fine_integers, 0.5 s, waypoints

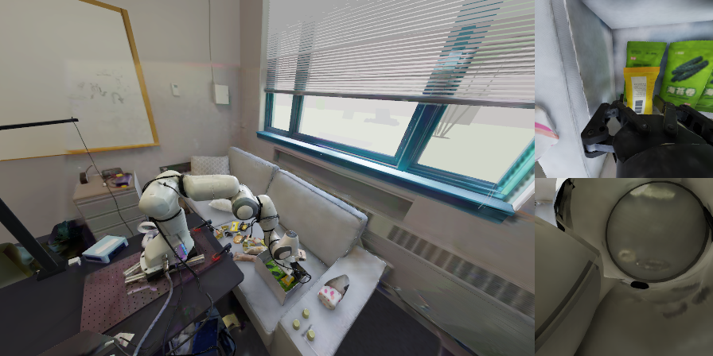R 516 -362 42, -1 -17 -99, 6 98 -17, 66. Camera -73 -677 1075, 62 64 -45, 74 -67 6
51573,-36195,4208,-991,-31217,2703,6583

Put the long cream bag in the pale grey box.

51513,-35501,13586,-1113,-31135,2739,7360
